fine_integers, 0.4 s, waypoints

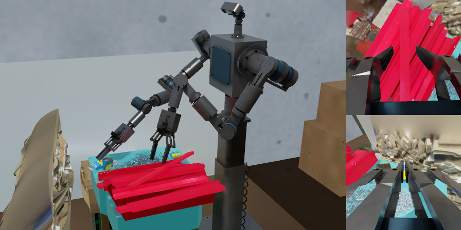R 746 0 55, 79 29 -54, 34 -94 0, 4. L 548 342 169, 38 23 -90, 51 -86 0, 58. Camera 982 1739 908, -32 -88 -34, -94 34 0
74627,14,5461,-25774,-4559,-14116,350,54751,34182,16933,-28386,-7840,-6634,5842

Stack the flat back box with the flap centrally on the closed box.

74556,16,3924,-25686,-4535,-14143,464,54754,34168,16929,-28393,-7827,-6636,6002
